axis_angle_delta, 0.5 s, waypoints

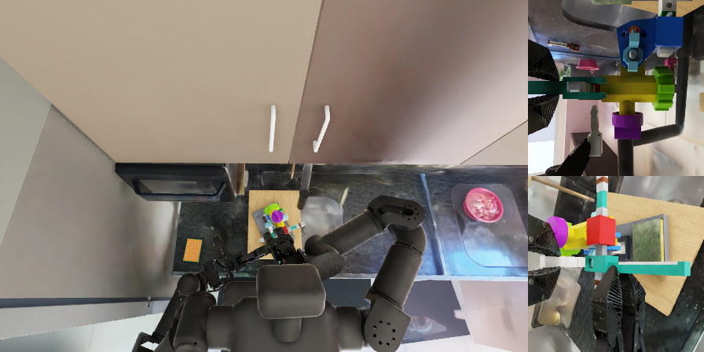R 295 20 289, 55 21 -81, -38 92 -2, 13. L 249 15 215, 43 -90 -1, 4 1 100, 16. Camera 77 58 1347, 39 -1 -92, 0 -100 1

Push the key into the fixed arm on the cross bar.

right position: -0.4 -0.1 -0.8; rotation: 0.87 -0.49 0.00 1.3; gripper: 0.0
left position: 0.0 0.0 0.0; rotation: 0.74 -0.03 0.68 0.2; gripper: 0.0
